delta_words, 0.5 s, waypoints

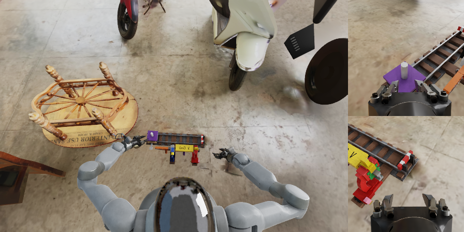R 323 1386 416, -32 83 46, 86 4 51, 64. L -244 1400 537, 55 65 53, 70 -1 -72, 34. Camera 1541, -1 88 47, 100 1 0

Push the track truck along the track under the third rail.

R right 10 down 4 tipaway 2 ccw 4 tipright 1 open 1 L right 0 tipaway 0 open 1
